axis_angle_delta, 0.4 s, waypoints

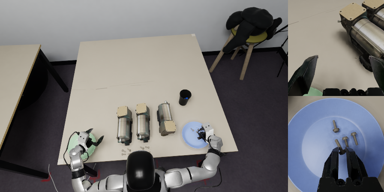R 275 -385 52, 58 21 -78, 34 -94 0, 10. L 290 265 168, 76 -54 -35, -57 -82 2, 81. Camera -86 -8 1174, 52 -2 -85, -7 -100 -2

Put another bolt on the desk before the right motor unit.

right position: -4.0 14.5 0.4; rotation: 0.11 -0.13 0.99 26.3; gripper: 0.0
left position: 0.0 0.0 0.0; rotation: -0.97 -0.12 0.21 0.1; gripper: 8.2
